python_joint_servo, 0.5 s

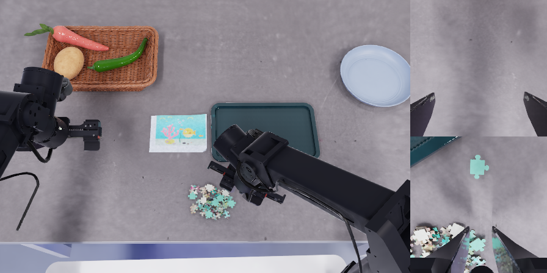R joints 41 96 61 -49 -2 69, 226 -99 32, 3 8 -100, -47 -88 -8, 22. L joints -7 86 73 -62 -2 -7, 312 264 139, 24 0 -97, -1 -100 0, 87. Camera -4 -3 848, 41 -2 -91, -3 -100 1
right.servo_j([0.709, 1.684, 1.062, -0.857, -0.029, 1.201])
right.gripper.move(0.022)
left.servo_j([-0.121, 1.504, 1.272, -1.088, -0.042, -0.130])
left.gripper.move(0.087)

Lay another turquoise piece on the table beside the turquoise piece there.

right.servo_j([0.763, 1.624, 1.002, -0.814, -0.052, 1.251])
left.gripper.move(0.088)
